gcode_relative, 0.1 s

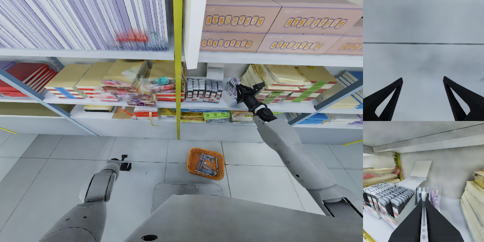R 664 -269 733, 92 37 11, 38 -93 0, 7. L 308 576 49, 0 0 -100, 0 -100 0, 89. Base. Camera 160 61 1153, 53 0 -85, 2 -100 1

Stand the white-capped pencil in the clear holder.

T1 G91 G1 X2.4 Y1.2 Z-1.5 A-0.4 B1.1 C0.1 S2.3
